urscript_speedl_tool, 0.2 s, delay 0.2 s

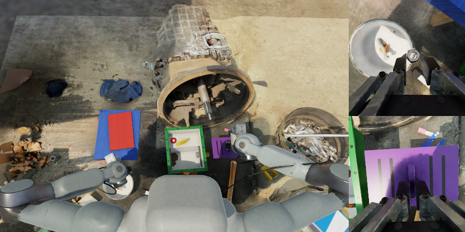R 271 1363 387, -5 97 26, 100 4 6, 8. L -259 1416 258, -3 99 17, 87 -6 49, 22. Camera 1583, -1 93 38, 100 1 0

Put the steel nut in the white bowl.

speedl(in_tool([0.000, 0.000, 0.000, 0.00, 0.00, 0.00]), a=5) # right
rq_move(255) # right
speedl(in_tool([0.004, -0.033, 0.012, 0.11, -0.06, 0.02]), a=5) # left
rq_move(255) # left
